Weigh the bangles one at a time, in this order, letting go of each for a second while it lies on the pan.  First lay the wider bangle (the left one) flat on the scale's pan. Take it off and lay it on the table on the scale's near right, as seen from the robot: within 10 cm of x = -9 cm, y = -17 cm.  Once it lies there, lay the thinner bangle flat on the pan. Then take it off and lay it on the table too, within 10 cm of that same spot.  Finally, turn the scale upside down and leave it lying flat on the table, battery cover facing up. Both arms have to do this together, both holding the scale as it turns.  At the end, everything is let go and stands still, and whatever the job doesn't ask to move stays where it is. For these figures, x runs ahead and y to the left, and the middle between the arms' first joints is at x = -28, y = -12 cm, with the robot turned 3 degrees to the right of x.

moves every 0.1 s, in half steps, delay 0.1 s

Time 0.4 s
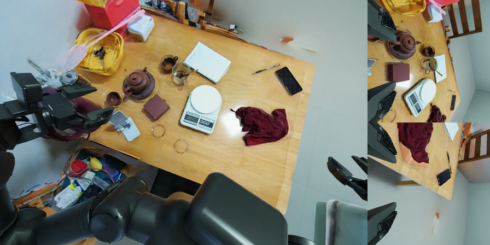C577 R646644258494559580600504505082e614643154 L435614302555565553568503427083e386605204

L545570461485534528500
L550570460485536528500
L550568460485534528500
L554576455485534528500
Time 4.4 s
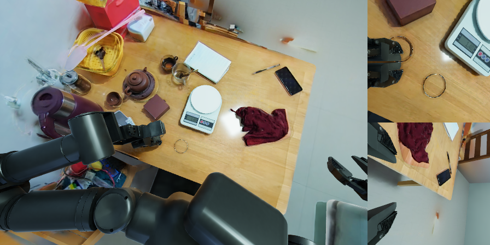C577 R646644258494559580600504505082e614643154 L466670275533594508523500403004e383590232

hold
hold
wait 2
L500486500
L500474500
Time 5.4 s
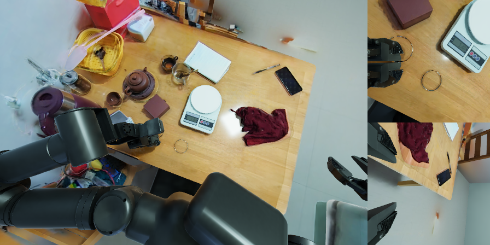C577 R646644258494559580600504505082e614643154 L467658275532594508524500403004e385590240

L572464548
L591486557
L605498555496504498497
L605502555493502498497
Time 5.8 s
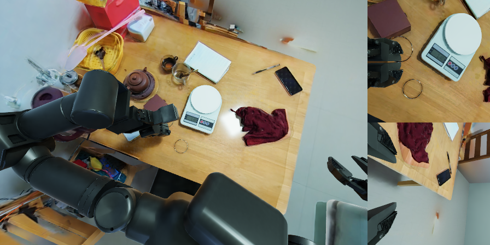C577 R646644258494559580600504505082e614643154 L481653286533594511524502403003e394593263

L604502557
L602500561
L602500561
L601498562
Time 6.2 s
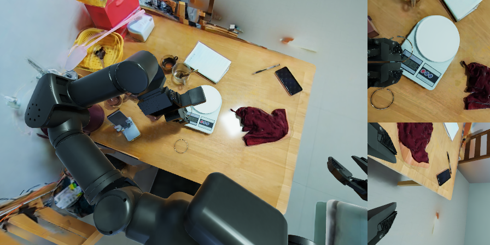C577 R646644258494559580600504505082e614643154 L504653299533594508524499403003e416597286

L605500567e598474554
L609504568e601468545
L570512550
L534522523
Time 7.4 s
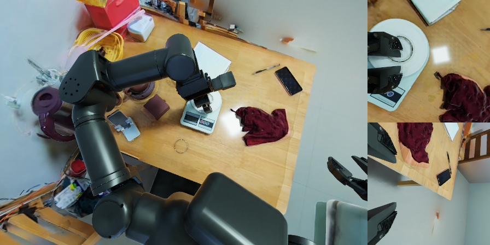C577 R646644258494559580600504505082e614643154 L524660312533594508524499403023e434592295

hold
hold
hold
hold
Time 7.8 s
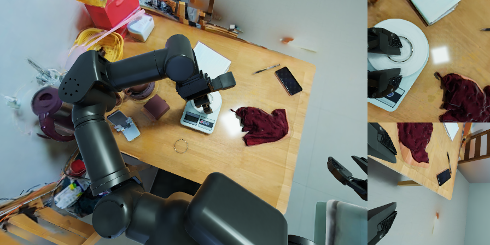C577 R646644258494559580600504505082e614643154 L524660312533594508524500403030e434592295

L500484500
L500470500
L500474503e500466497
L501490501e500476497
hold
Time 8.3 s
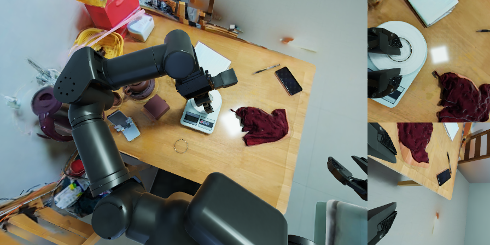C577 R646644258494559580600504505082e614643154 L524656312534594508524499403030e434589295

hold
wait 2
L500510500
L500520500
L499524499
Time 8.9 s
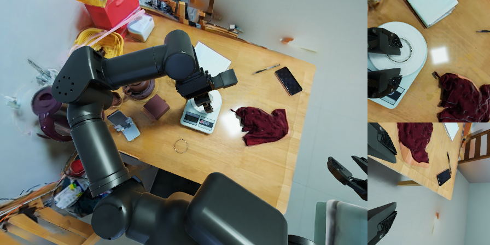C577 R646644258494559580600504505082e614643154 L524657312534594509524501403030e433588295

L497520497e499490499
L500510497499500501470e497482497
L497504500500500503470
L501500499500502500479
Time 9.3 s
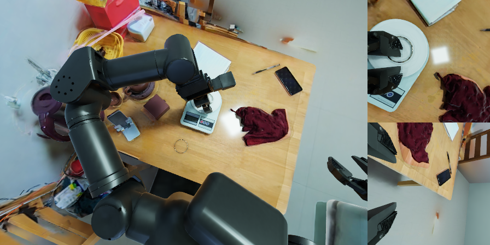C577 R646644258494559580600504505082e614643154 L524660312533594508524500403013e433588294

hold
hold
hold
hold
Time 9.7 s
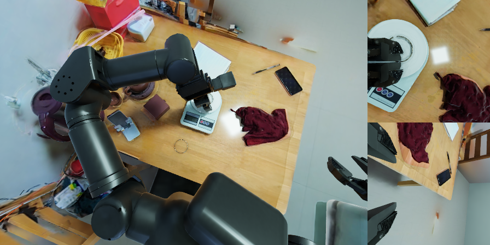C577 R646644258494559580600504505082e614643154 L524660312533594508523500403004e433587294

L499488499
L499476499
L509464478
L519462458
L530478418e512456495
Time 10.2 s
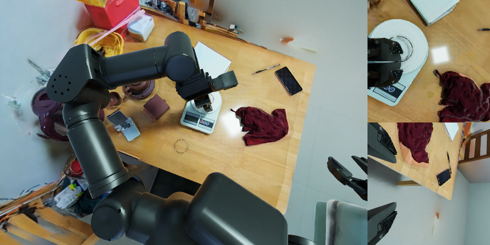C577 R646644258494559580600504505082e614643154 L525654307533594508524499403004e434584294

L535492394e517458498
L533500382
L533500385
L534500387
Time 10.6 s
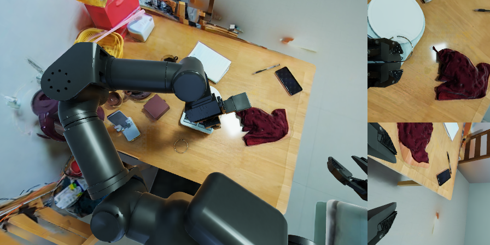C577 R646644258494559580600504505082e614643154 L533653285534594508524500403004e439578294

L534500384
L534500384
L534502384
L533502385
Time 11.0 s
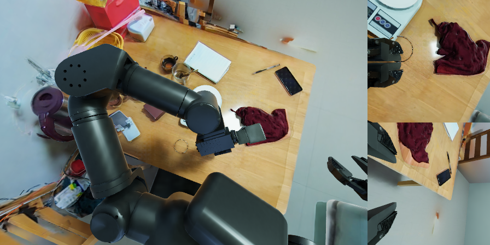C577 R646644258494559580600504505082e614643154 L540653262533594508524500403004e450574295

L536500385
L531508401
L526518413
L516538444
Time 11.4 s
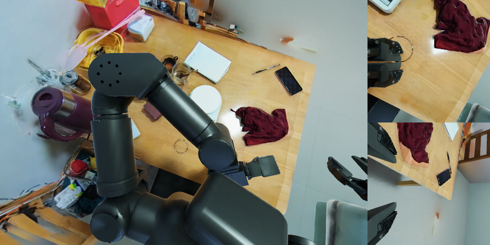C577 R646644258494559580600504505082e614643154 L546654245534594508524500403004e465573296

L507554466
L500562489
L497560494
L497542497
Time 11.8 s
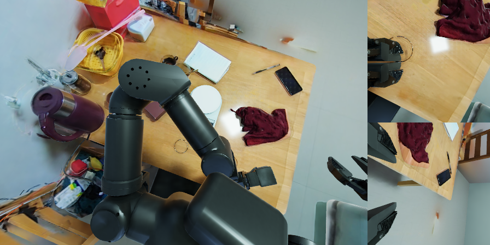C577 R646644258494559580600504505082e614643154 L548666239534594508523500403004e473579296

L497528497e504534504
L501516499e501532504
L500512497
L503504500500498500527
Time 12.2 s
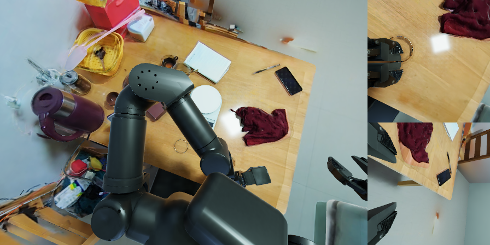C577 R646644258494559580600504505082e614643154 L547670238533594508523500403004e474584297

L501502501500498500527
L501502501500500500523
L500500500500500500510
hold
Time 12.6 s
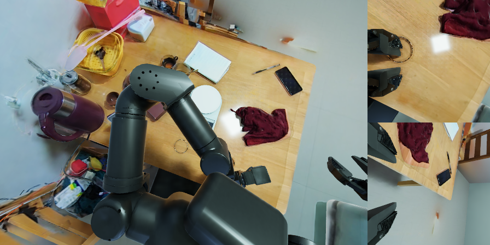C577 R646644258494559580600504505082e614643154 L547670239533594508524500403028e474585297

hold
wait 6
L501484501
L501468501
L496434504
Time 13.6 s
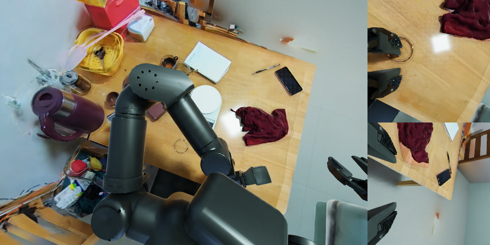C577 R646644258494559580600504505082e614643154 L547667238533594508524500403030e472582297

L490412507
L461428520502502496500
Re500500500 L467466517e446500506
Re500500500 L484492506e478530509
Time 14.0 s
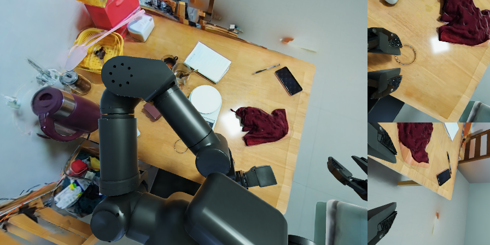C577 R646644258494559580600504505082e614643154 L541655241534594508523500403030e464577297

L464488508499502501500
L420488525497504500500
L392492537499504499500
L385498541501504499500
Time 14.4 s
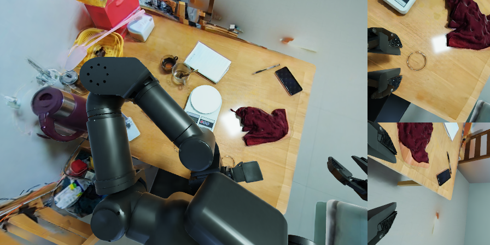C577 R646644258494559580600504505082e614643154 L528654245533594506520499402030e446581295

L385498541501504499500
L387498539500504500500
L388498541500504500500
L405510536
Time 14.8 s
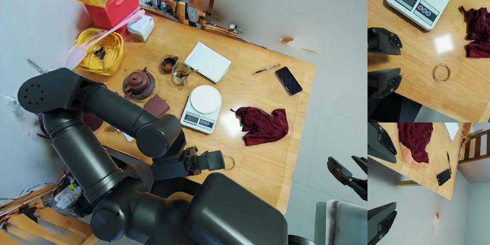C577 R646644258494559580600504505082e614643154 L507654251533594505516499401030e419584287

L419520534501500499500
L451544518
L478562509
L492554494
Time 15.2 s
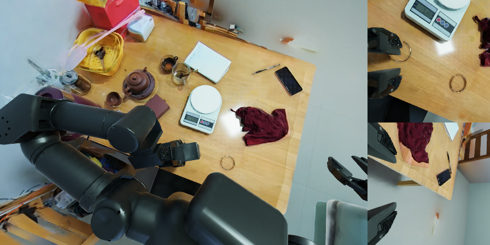C577 R646644258494559580600504505082e614643154 L494660257534594506515501401030e401590273

L495538491
L497518494
L497508497
hold
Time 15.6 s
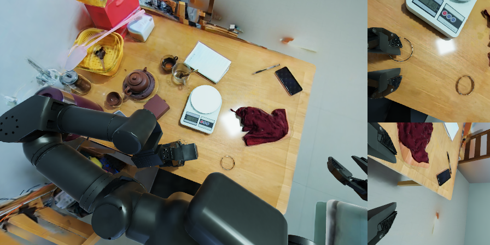C577 R646644258494559580600504505082e614643154 L493666257534594505515500401030e400594272

hold
hold
L499512499
L499522501
L499522499
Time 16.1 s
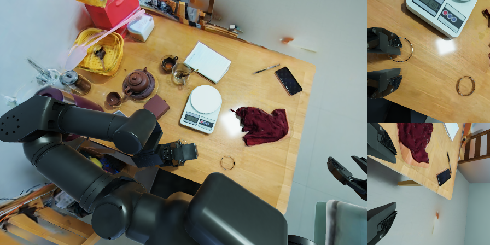C577 R646644258494559580600504505082e614643154 L493668257534594505515500401030e400594272

L500516497
L500508497500500500470
L500504497500500500470
L500502497500500500478
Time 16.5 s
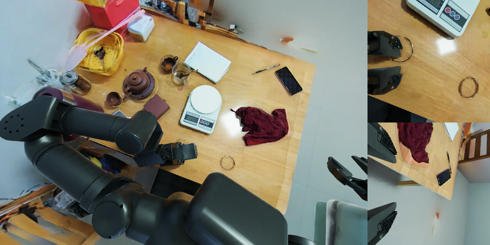C577 R646644258494559580600504505082e614643154 L493670257534594505515500401013e400595272

hold
hold
hold
L499488499
L499474499
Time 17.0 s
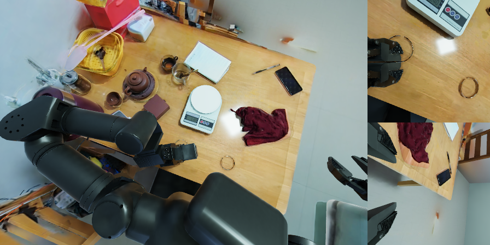C577 R646644258494559580600504505082e614643154 L493670256534594505516500401003e400595272

L503440506
L505416512
L521424540
L533442562
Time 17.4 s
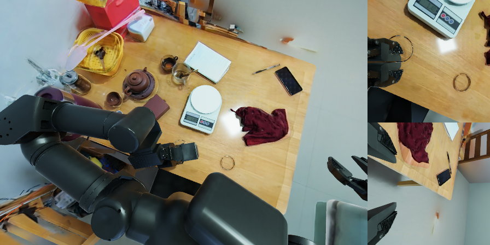C577 R646644258494559580600504505082e614643154 L493659257533594504515499401003e401591273

L547468587
L558486604
L563496613
L563498610
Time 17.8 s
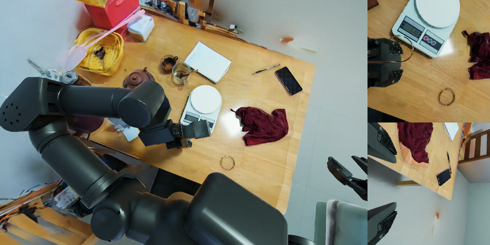C577 R646644258494559580600504505082e614643154 L503654275533594505515500401003e410587281

L562498611
L563496613
L567498617
L570500620e577488533
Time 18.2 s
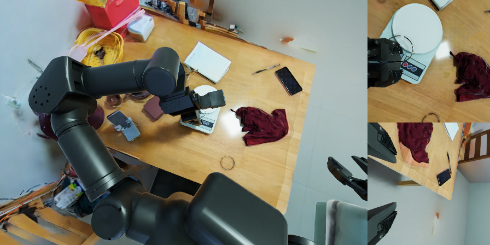C577 R646644258494559580600504505082e614643154 L516654301533594505515500401003e425588291

L549510580e547482519
L522518545
L507524513
L504522502
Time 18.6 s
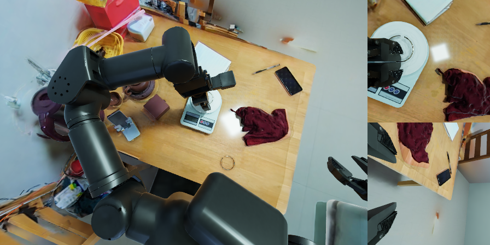C577 R646644258494559580600504505082e614643154 L523657312534594506516500401003e432587294

L503516497e496484496
L501510499e495478494
L496502504501500501528
L497500503500500500528
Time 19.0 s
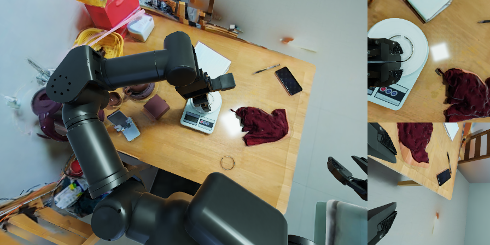C577 R646644258494559580600504505082e614643154 L523660312534594505515500401006e432586294

L499500501500500500523
L499498501500500500510
hold
hold
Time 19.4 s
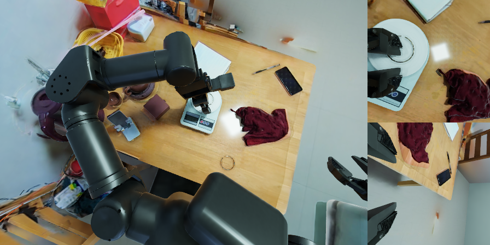C577 R646644258494559580600504505082e614643154 L523660312534594505515500401029e432585294

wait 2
L500484500
L500470500
L504474502
L504490502e500486497
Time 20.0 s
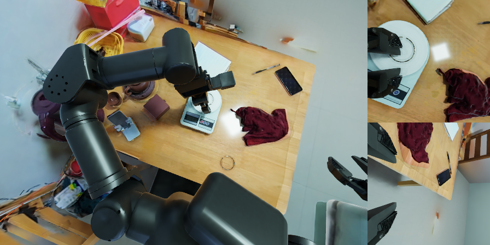C577 R646644258494559580600504505082e614643154 L523657312533594505515500401030e432584294

Le499490499
hold
hold
hold
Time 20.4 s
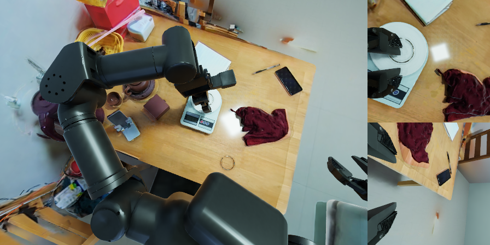C577 R646644258494559580600504505082e614643154 L523656312534594505515500401030e432583294

hold
L501510499
L501520499
L499522499
L497518500
L499510501500500500470e494490497
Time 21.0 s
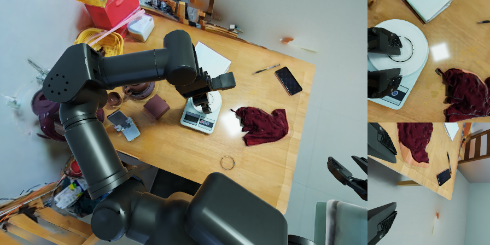C577 R646644258494559580600504505082e614643154 L523659312534594505515500401030e432583294

L497506500500500500470e496484496
L496502504501500501479
L496502501
hold
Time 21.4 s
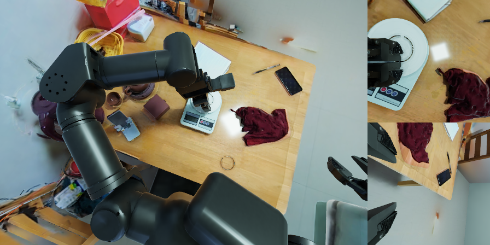C577 R646644258494559580600504505082e614643154 L523660312534594505515500401003e432582293

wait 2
L499488501
L499474501
L504464472501502499498
L507462439500506497498
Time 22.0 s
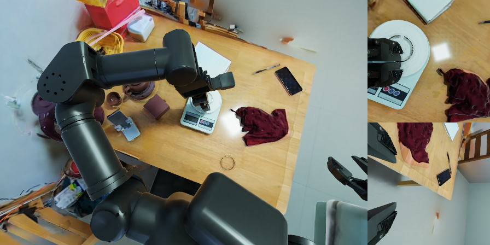C577 R646644258494559580600504505082e614643154 L523657311533594505515500401003e432580293

L504474401500512497498
L505486384501512499498e488472487
L502496370500514500498e495472491
L501498374500514500498
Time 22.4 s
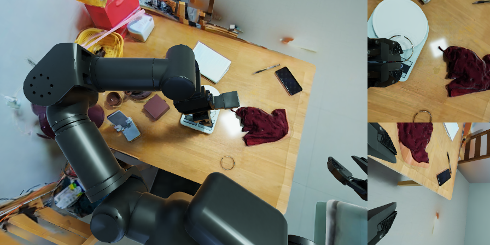C577 R646644258494559580600504505082e614643154 L523653288534594503507500400003e431575291

L502500370500516500498
L504500371500516500498
L501498371500514500498
L501498371500514500498
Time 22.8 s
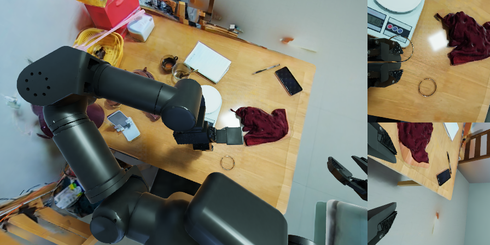C577 R646644258494559580600504505082e614643154 L524653265534594499499500400003e434572291

L500508385500516500498
L500516400500516500498
L501536434500508500498
L499554457
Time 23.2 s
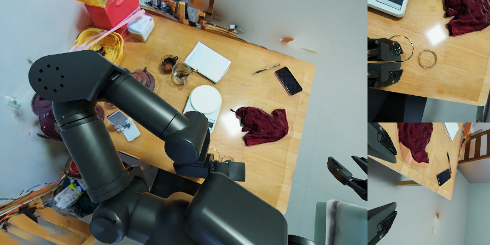C577 R646644258494559580600504505082e614643154 L524657243534594497489500401003e444570293

L498560480
L496560487
L499544496
L497528494
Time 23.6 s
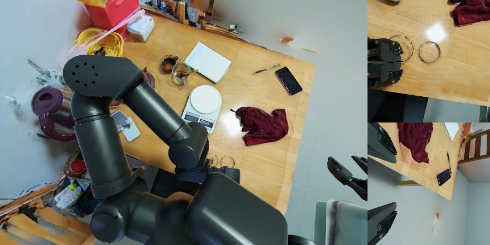C577 R646644258494559580600504505082e614643154 L524668241534594496489500401003e449576296

L500514497
L500510497
L501506499499500499528
L501502499500500500528
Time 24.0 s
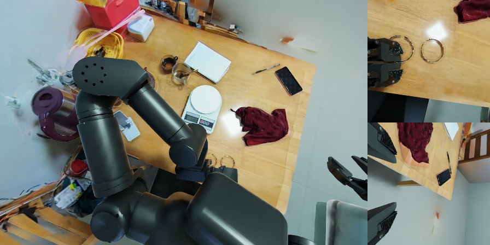C577 R646644258494559580600504505082e614643154 L524670241534594496489500401005e449578297

L501500499500500500523
L501498499500500500510
hold
hold
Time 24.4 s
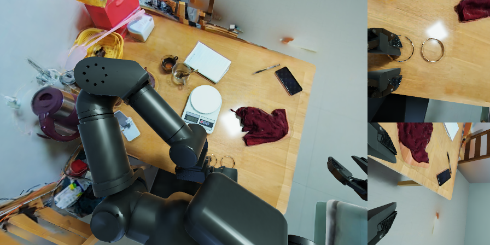C577 R646644258494559580600504505082e615642155 L524670240533594496489500401030e450578297

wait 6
R484496506496496498500 L501484499
R471492513490494498500 L500468500
R437478529480486494500 L500432506
R411470539472478490500 L498404510
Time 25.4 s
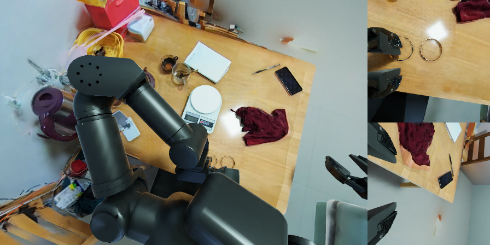C577 R641644260491563577600504508082e618639156 L524665240533594495489499401030e448575296

R402464541465476486500e610308537 L490416542502504493500
R386464545457474486500e605268564 L476440571502506490500
R366468550452468487500e587232586 L459468600502506490492
R355470555450466484500e558202610 L451484616500506489492
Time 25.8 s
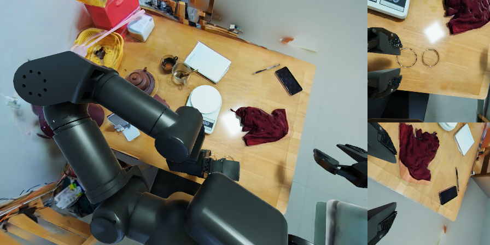C577 R623639268484576562597500524082e633610163 L518651251536593493483499401029e430572289

R352488558468462492494e527270597 L446494621499506490488
R362508560491458502494e503370571 L446494618499506490492
R382528546505458512490 L446492618499506490490
R388532544511458512492 L443494621499506490493
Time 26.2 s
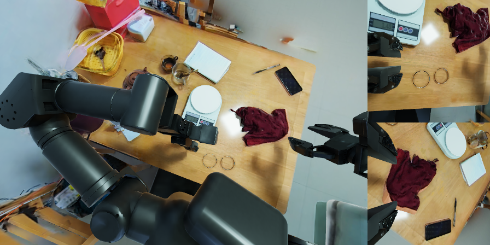C577 R599636279471582549588502548078e638580176 L509649271541590490477499403018e411583281

R384538539509456510489 L434496626499508490492e424546426
R385540538509456513492 L427498633498508491495e436538431
R388540538509458513489 L419504640497508494494e455530446
R392540540509458513492 L419510640497508494500
